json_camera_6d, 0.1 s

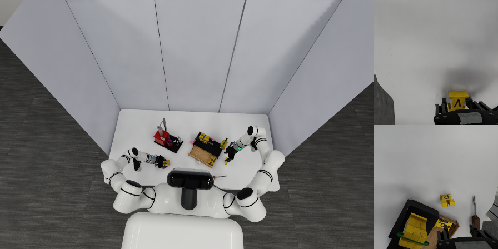R 262 207 1392, -33 53 79, 0 83 -55, 50. L -155 272 1495, 52 32 79, -21 -85 48, 44. Camera 1458, 0 -48 -88
{"right": {"position": [0.262, 0.207, 1.392], "rotation": [0.945, 0.178, 0.275, 0.005, 0.832, -0.555], "gripper": 0.050}, "left": {"position": [-0.155, 0.272, 1.495], "rotation": [-0.829, 0.414, 0.377, -0.209, -0.853, 0.478], "gripper": 0.044}}

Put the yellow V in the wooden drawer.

{"right": {"position": [0.289, 0.220, 1.420], "rotation": [0.957, 0.108, 0.268, 0.044, 0.862, -0.504], "gripper": 0.050}, "left": {"position": [-0.156, 0.272, 1.496], "rotation": [-0.829, 0.413, 0.376, -0.210, -0.854, 0.476], "gripper": 0.046}}
